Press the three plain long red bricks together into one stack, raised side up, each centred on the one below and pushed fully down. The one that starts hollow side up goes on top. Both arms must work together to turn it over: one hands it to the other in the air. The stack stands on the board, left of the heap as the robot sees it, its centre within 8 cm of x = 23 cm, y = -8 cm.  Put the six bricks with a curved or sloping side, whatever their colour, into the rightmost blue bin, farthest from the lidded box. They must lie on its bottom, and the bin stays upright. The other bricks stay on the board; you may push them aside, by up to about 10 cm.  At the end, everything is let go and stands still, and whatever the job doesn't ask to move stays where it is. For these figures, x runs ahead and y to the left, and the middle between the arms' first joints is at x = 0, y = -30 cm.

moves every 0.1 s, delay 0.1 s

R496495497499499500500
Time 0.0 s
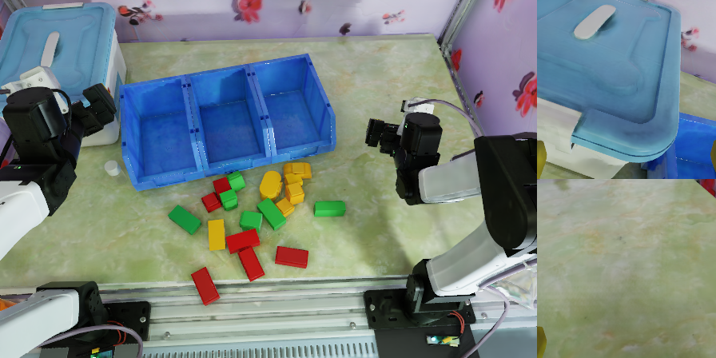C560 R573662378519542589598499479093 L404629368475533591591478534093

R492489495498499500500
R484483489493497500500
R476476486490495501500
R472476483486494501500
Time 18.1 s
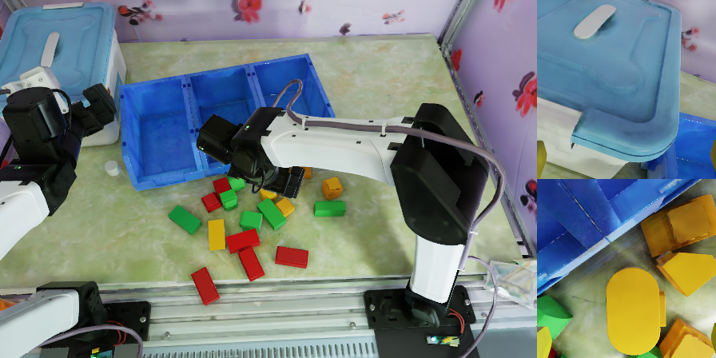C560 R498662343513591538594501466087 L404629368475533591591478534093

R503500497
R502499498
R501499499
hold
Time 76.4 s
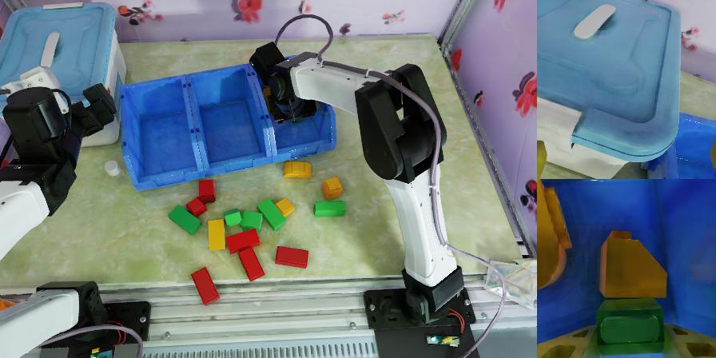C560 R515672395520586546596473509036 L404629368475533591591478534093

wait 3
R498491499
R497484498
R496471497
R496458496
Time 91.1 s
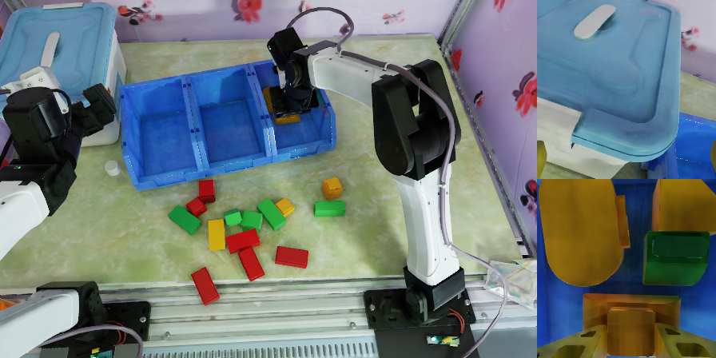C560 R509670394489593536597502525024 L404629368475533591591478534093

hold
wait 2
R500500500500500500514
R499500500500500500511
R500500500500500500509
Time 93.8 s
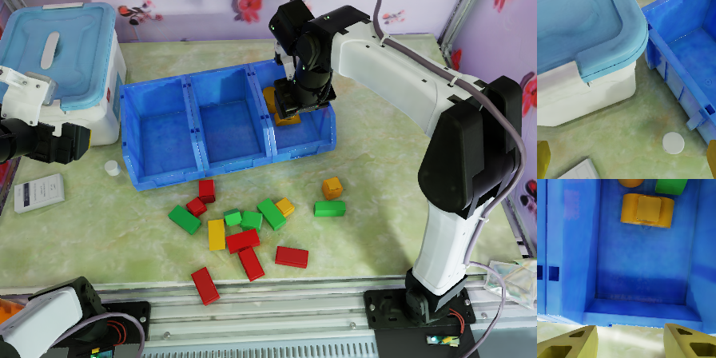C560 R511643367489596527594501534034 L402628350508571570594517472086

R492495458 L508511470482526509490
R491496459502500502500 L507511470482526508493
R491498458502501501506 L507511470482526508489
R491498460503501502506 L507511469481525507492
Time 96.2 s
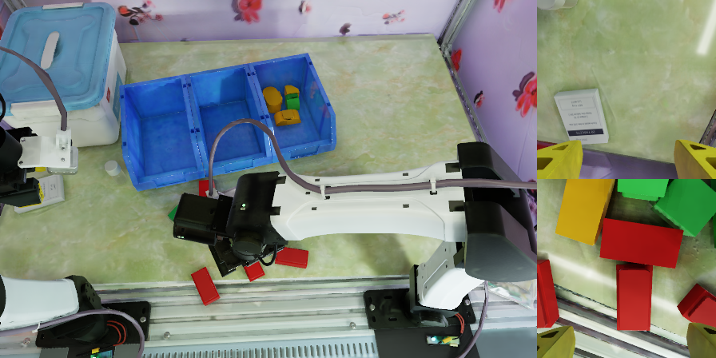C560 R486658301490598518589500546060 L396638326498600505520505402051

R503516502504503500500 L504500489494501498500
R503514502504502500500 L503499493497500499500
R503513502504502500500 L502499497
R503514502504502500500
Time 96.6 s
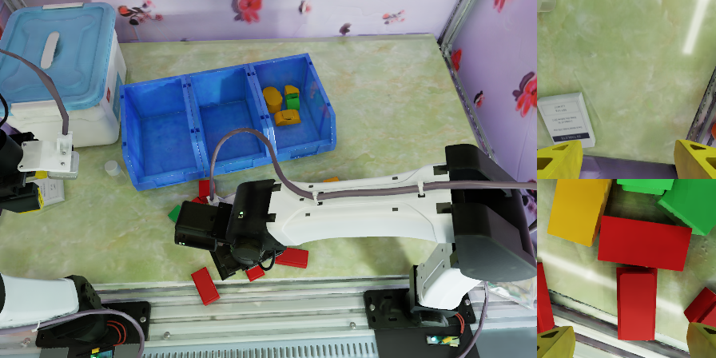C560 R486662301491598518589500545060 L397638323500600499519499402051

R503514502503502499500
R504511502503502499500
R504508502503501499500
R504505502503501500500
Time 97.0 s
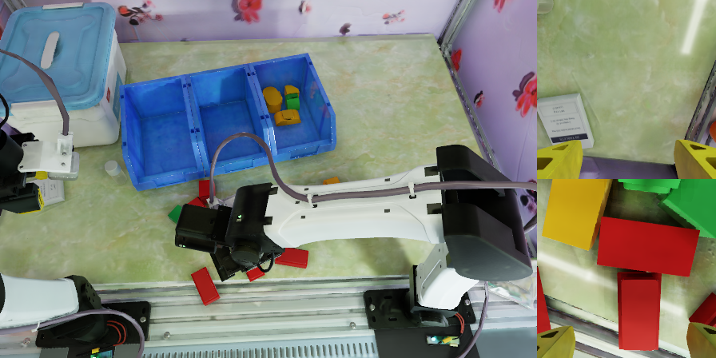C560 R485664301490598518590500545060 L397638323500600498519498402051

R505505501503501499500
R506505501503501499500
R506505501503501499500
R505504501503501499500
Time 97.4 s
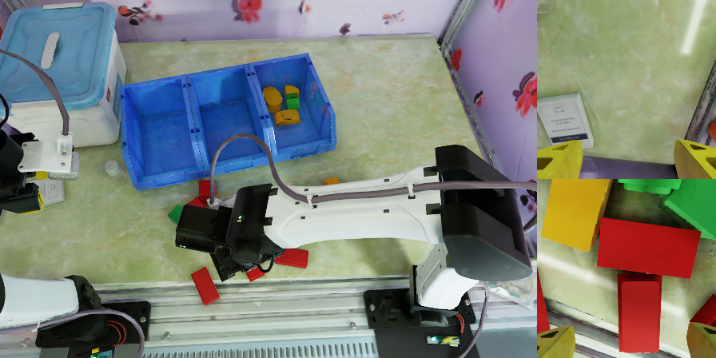C560 R486665301491598519590499544060 L397638323500600498519498402051

hold
R499498501
R500498501
hold
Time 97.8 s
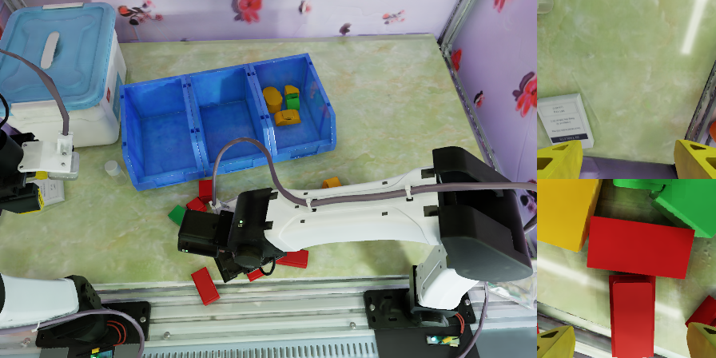C560 R486666302492597521590498544060 L397638323500600498519498402051

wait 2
R500498499
R500498499
R500498499
R500498500
R501505501500501501500
R501512503
R501511503
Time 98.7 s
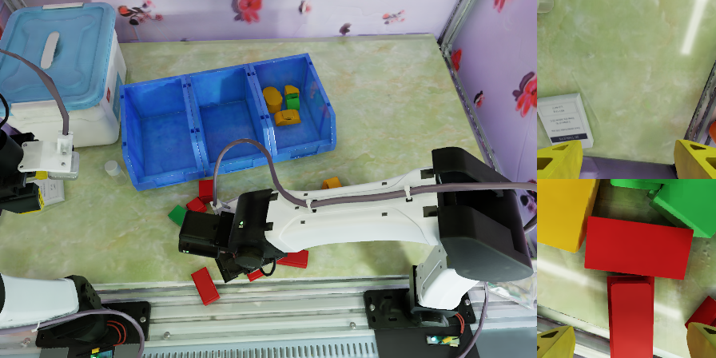C560 R487667302492597521590498544060 L397638323500600498520498402051

R498511504
R496511504
R497513504
R498514504
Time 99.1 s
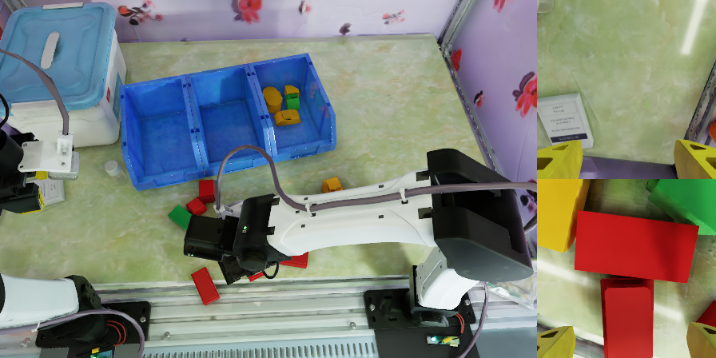C560 R487670301491597522590499544060 L397638323500600498520498402051

R498514504
R498515503
R499516503
R500517503
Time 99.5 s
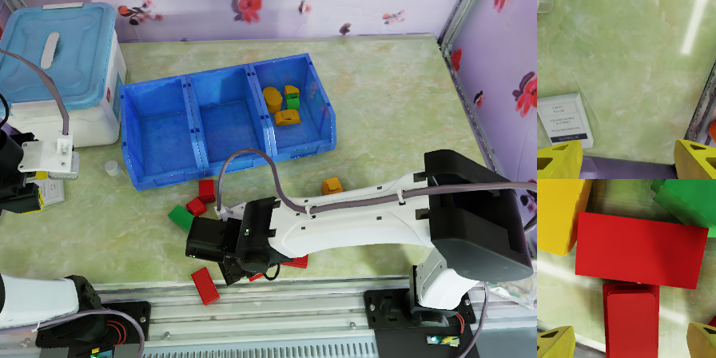C560 R487671302489597522590500544060 L397638323500600498520498402051

R501516503499501497500
R501514503499501497500
R501511503
R501510503
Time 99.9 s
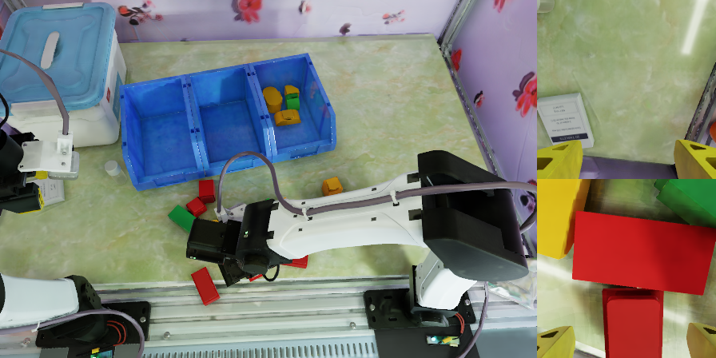C560 R487673302489597522590500544060 L397638323500600499520499402051

R501510503
R501510503
R501508503
R500504503
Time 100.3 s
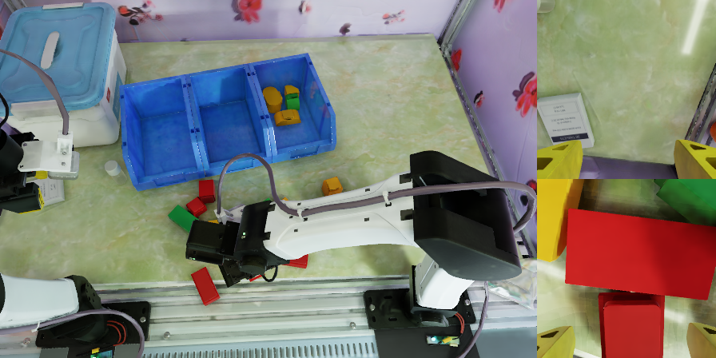C560 R487675302491597522590499543060 L397638323500600499520499402051

hold
hold
hold
hold
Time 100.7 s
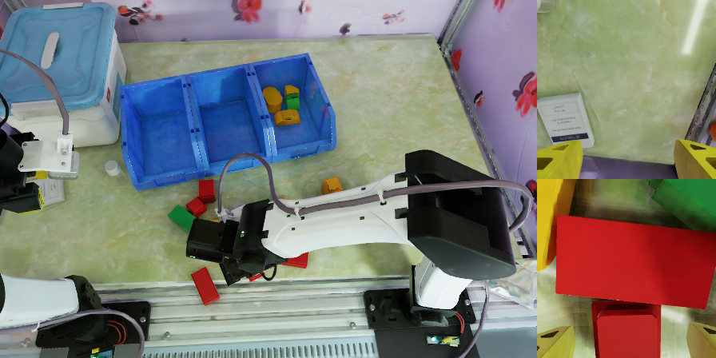C560 R487676302492597522591498542060 L397638323500600499520499402051

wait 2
R499499499500500501460
R499499499500500501460
R499499499500500500460
R500499499500500500470
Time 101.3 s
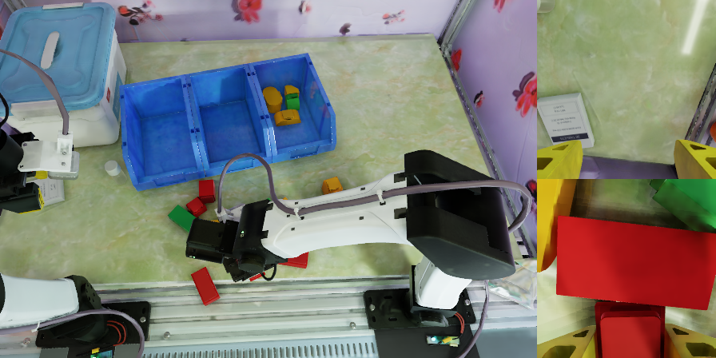C560 R487676302492597522591498542031 L397638323500600499520499402051

R500499499500500500470
R500499499500500500470
R500492499
R500485499
R499471498
R499458496
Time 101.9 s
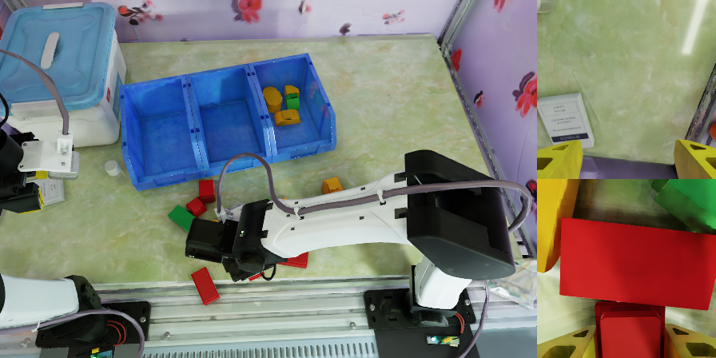C560 R486675303491597522591499542031 L397638323500600499520499402051

R507446504499501501490
R516439513499503502490
R525444521498504502490
R530453528497504502490
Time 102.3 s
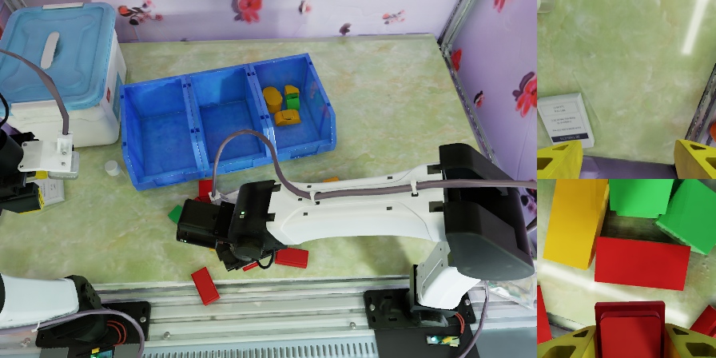C560 R485662306488597522592502540031 L397638323500600499520499402051

R530463528496502501490
R527468526496501501490
R522470525496499503490
R520470525497499504490
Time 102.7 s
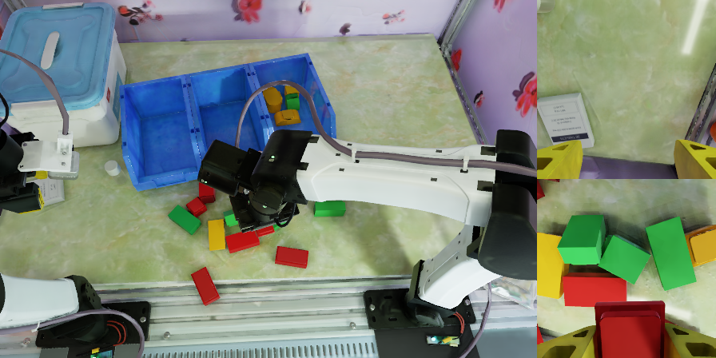C560 R493652318488597521595505532031 L397638323500600499520499402051

R519471526497499505490
R517472527497498506490
R516474528498498506490
R515475529498498506490
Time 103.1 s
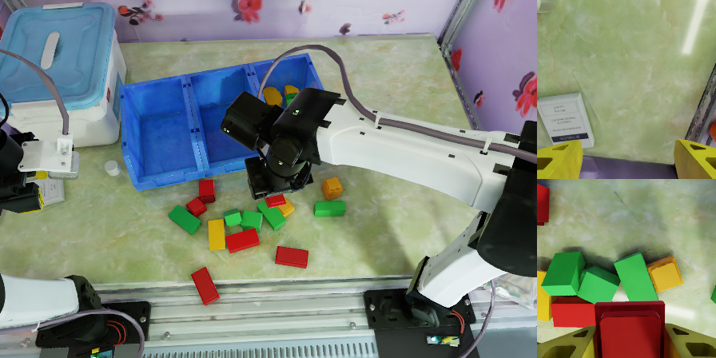C560 R499647330486597520596509527031 L397638323500600499520499402051

R513478530498497506490
R511481531497497506490
R509488531496497505490
R508493531496497504490
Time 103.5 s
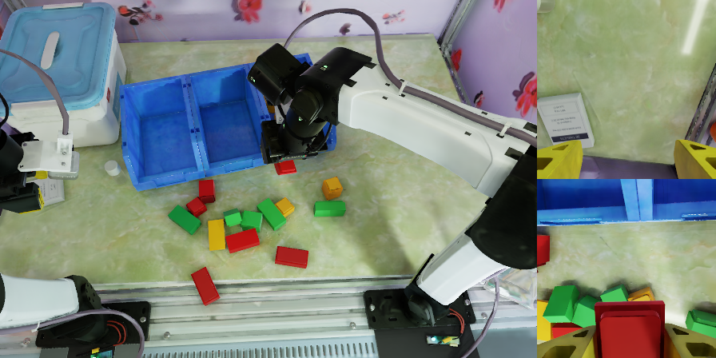C560 R504640345480596521596515523031 L397638323500600499520499402051

R507496531496496504490
R506496532496496505490
R504498532497497506490
R503500531497497506490
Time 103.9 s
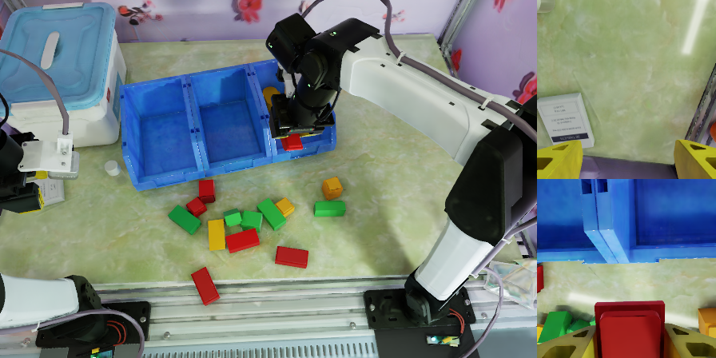C560 R508640358478596518596518520031 L397638323500600499520499402051

R501502530497497506490
R499503531498497507490
R498506530498496507490
R497507528498496506490
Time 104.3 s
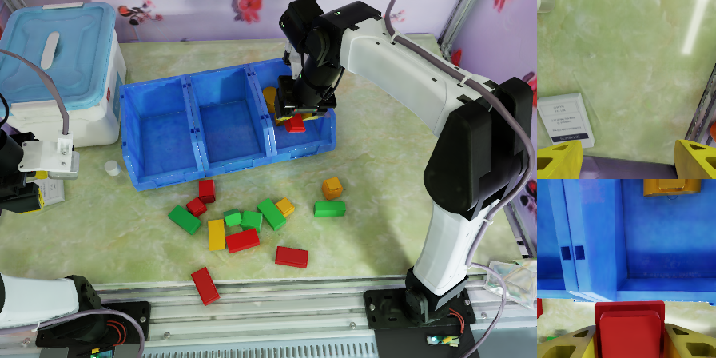C560 R509642367475595517596521518031 L397638323500600499520499402051

R495503520499496506490
R494503517500496505490
R494502515500496504490
R493501517501497504490
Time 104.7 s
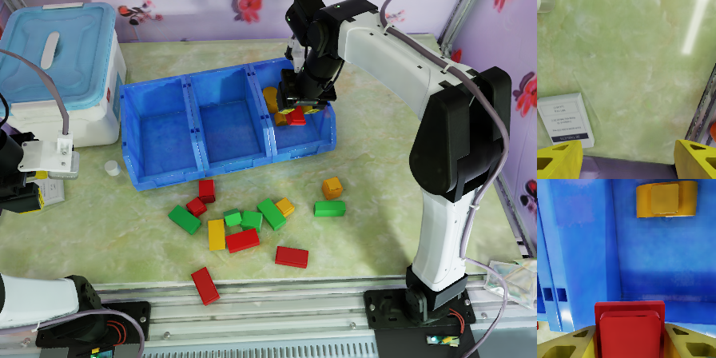C560 R510646374473595515595524518031 L397638323500600499520499402051

R494504514501497503490
R495504510500497503490
R495503510501497504490
R494501511501497504490
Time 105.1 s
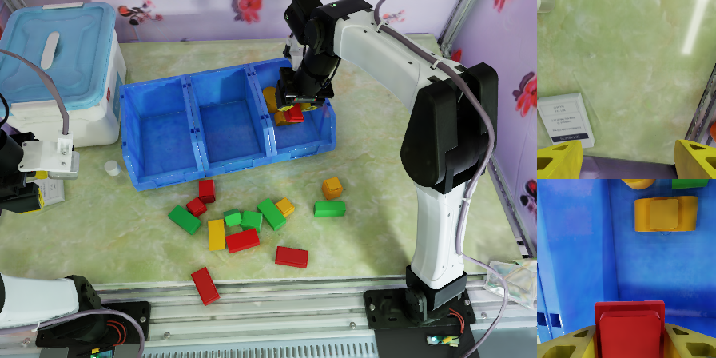C560 R510648378473595514595524519031 L397638323500600499520499402051

R495502511502498504490
R494503511502498504490
R493503509502498504490
R494502507502498504490
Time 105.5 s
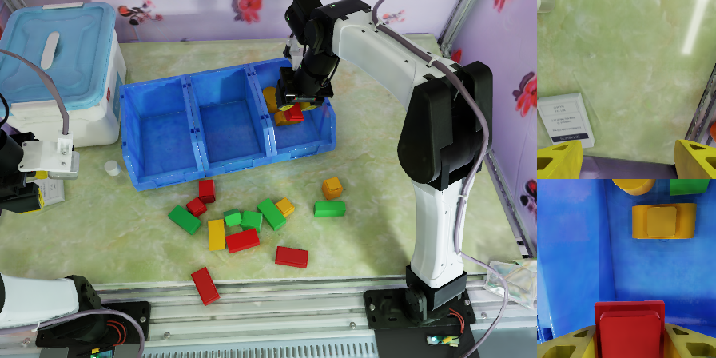C560 R510650379473595514595524519031 L397638323500600499520499402051

R494501506501498504490
R494500505501498503490
R495500504501498503490
R495500504501498503490
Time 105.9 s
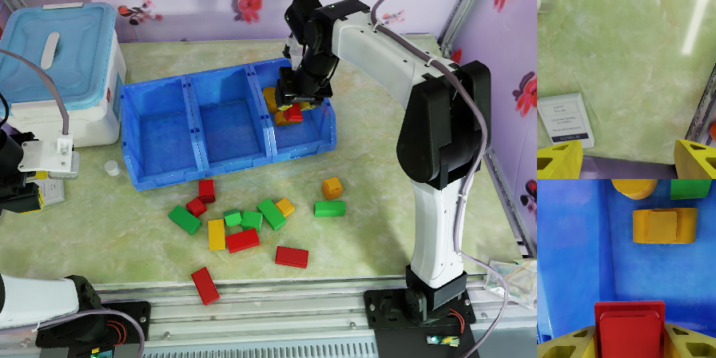C560 R509650380473595514595524519031 L397638323500600499520499402051

R495499504501498503490
R495499503501498503490
R496499503501498502490
R498498503
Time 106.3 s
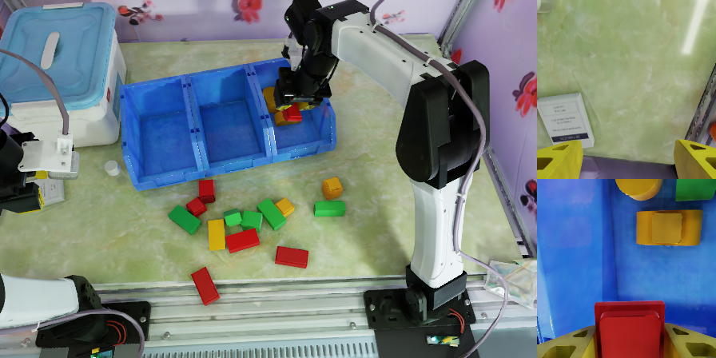C560 R509650380471595514595526520031 L397638323500600499520499402051

R499498502
R499498501
hold
hold
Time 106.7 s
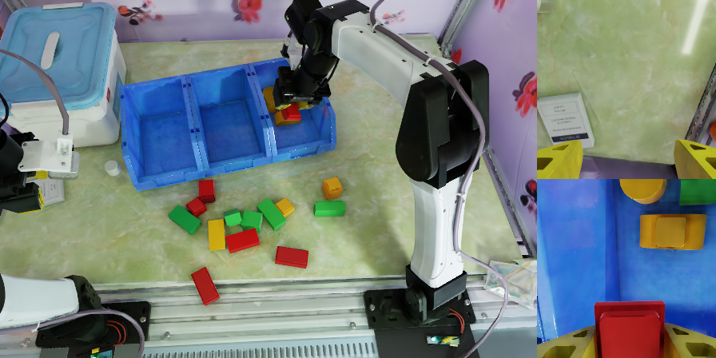C560 R508650381470594514594526521031 L397638323500600499520499402051

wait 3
R500507499
R499514499
R498525497499499500490
R498536493497498500490
R498540492496498499490
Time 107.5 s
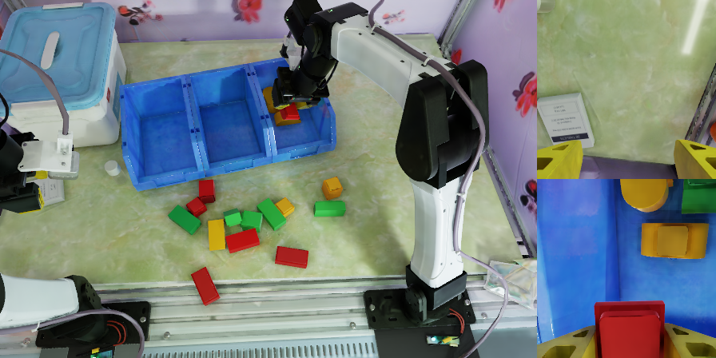C560 R508654382469594516594527522031 L397638323500600499520499402051

R498540494497498500490
R498538495
R499534494
R499526494
